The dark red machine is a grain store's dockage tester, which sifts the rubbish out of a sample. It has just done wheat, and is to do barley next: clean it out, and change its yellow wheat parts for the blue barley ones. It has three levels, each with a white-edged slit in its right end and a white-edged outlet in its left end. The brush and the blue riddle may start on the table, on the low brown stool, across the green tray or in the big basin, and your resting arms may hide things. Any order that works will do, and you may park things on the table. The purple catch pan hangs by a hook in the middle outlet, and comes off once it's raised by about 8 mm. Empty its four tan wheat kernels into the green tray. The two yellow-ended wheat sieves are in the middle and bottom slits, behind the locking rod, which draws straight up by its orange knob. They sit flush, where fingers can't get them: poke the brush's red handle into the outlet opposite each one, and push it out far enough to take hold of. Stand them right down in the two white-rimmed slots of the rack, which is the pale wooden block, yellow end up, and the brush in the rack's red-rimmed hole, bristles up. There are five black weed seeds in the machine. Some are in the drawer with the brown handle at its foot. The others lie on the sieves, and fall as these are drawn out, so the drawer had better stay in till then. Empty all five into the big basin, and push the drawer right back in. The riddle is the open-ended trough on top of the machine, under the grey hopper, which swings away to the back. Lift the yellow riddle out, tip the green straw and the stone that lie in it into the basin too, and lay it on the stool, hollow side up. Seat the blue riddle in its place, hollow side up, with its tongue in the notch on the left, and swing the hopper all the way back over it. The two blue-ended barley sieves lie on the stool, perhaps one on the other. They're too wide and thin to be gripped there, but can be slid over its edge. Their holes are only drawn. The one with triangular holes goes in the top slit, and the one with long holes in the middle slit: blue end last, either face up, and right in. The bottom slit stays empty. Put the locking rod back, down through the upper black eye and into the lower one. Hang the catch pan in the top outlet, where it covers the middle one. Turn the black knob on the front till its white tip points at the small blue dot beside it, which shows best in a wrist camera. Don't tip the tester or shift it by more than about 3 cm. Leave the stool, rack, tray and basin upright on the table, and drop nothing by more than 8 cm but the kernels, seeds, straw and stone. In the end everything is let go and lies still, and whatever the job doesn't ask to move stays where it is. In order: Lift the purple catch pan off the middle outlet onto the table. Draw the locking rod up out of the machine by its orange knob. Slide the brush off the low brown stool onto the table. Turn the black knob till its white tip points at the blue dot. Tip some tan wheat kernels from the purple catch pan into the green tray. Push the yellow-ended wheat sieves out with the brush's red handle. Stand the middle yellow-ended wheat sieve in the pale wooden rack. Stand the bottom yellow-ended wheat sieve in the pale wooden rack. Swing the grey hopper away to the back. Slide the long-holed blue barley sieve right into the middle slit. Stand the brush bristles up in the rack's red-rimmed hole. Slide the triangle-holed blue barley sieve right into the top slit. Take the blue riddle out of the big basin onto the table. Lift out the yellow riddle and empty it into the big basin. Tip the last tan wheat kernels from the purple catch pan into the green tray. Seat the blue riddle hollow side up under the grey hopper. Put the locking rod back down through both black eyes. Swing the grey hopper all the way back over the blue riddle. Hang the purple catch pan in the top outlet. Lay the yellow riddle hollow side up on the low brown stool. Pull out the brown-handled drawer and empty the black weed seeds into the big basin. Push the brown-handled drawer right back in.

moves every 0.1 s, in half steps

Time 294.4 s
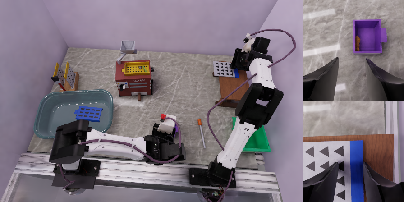C561 R618686410504571570599507488039 L516694317522553582597499475040

R475504475489500509500
R486492471489502509500
R490482471489502509500
R494470470489502509500
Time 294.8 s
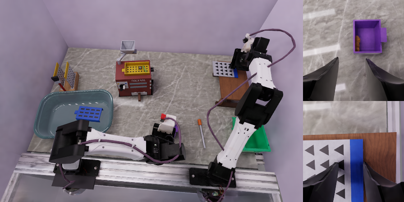C561 R617686409503572569599507488039 L516694317522553582597499475040

R474452469491500509500
R456440469495500509500
R437438463493500509500
R425424459495500507500
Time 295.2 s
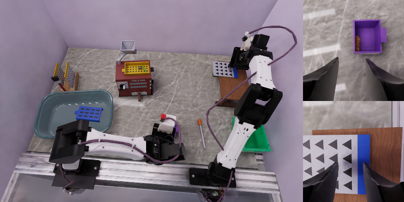C561 R613683408501575567599509488039 L516694317522553582597499475040

R441424463
R466436468
R490460471498506504500
R501482472497506504500
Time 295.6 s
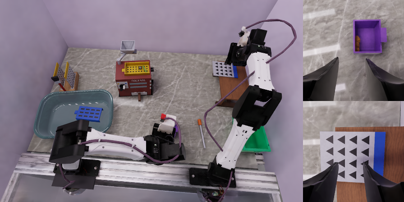C561 R607675407500573568599509490039 L516694317522553582597499475040

R501486474495506505500
R501486476497504504500
R501484478497504504500
R502482484
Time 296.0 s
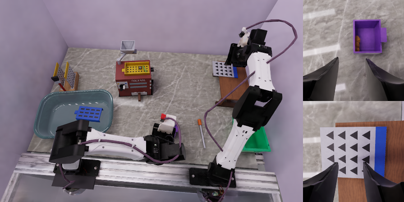C561 R606675405500575566599510489039 L516694317522553582597499475040

R501488490
R502496496
hold
R500508500
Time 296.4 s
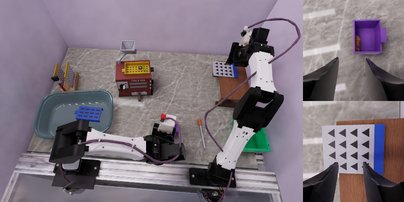C561 R606673403500574567599510488039 L516694317522553582597499475040

R500508502
R500506502
R500504502
R500504502
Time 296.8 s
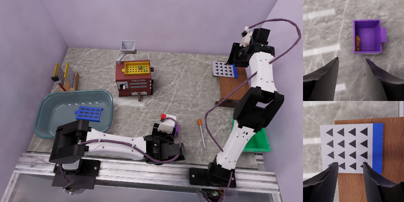C561 R607673403501575566599510487039 L516694317522553582597499475040

R500504502
R500504502
R498504502
R471498510499500488500
R444492517497500478500
R424488523496500470500
R420488524495500460500
R440486519496504454500
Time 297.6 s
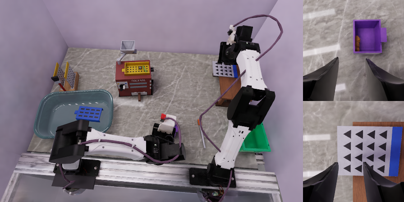C561 R595674406508576564600498491039 L516694317522553582597499475040

R473488511498510446500
R495490509497512440500
R505494507497510438500
R507500509496508436500
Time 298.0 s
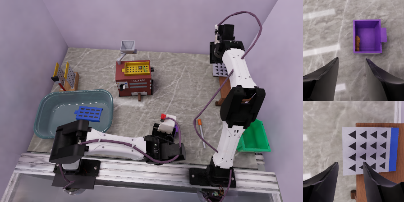C561 R590672407527574562596474489039 L516694317522553582597499475040

R507508509494508436500
R509510509494508434500
R507512511494508434500
R507518511492508434500
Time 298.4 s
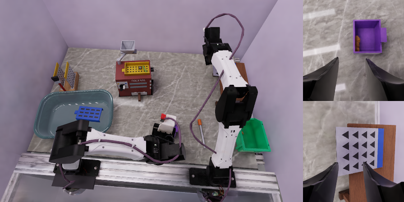C561 R588672407547565560585449490039 L516694317522553582597499475040

R505524511490508435500
R503526512490508433500
R501524510490508433500
R501520508492508432500
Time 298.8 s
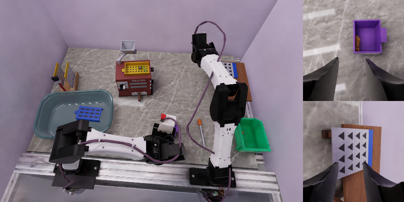C561 R587674408563552557568427493039 L516694317522553582597499475040

R499516508492508434500
R499514508494510434500
R495510509494510434500
R493512507494510434500
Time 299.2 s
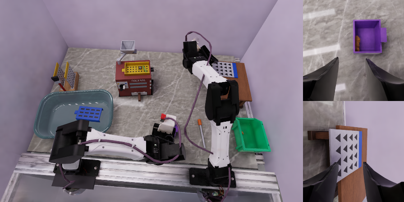C561 R586676409575535556545411496039 L516694317522553582597499475040

R490510503494510434500
R488508503494510436500
R490502501498510452500
R488498499500508454500
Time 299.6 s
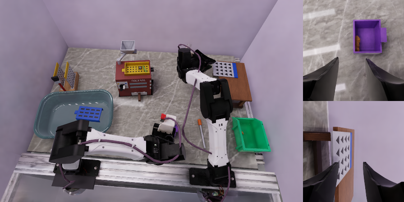C561 R584679410582516555519402500039 L516694317522553582597499475040

R486498498500508454500
R487500495499508462500
R487508495499506474500
R489504491498506486500
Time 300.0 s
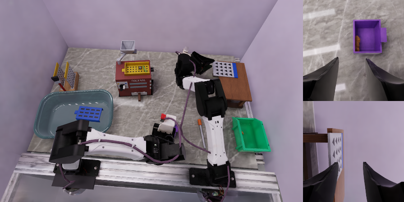C561 R583678411585503553503400501039 L516694317522553582597499475040

R491498493501504494500
R489506495
R489512495
R490514497
